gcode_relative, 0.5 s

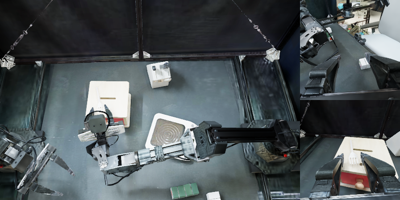R 127 151 132, 97 17 -16, 18 -98 1, 37. L -130 234 161, -48 -84 -24, -87 49 0, 54. Camera -265 -12 972, 45 -2 -89, -4 -100 0

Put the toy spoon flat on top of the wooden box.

T1 G91 G1 X-12.5 Y-22.8 Z23.9 A-0.5 B2.6 C0.0 S45.0
T2 G91 G1 X0.1 Y0.1 Z0.1 A0.0 B0.1 C0.1 S54.2
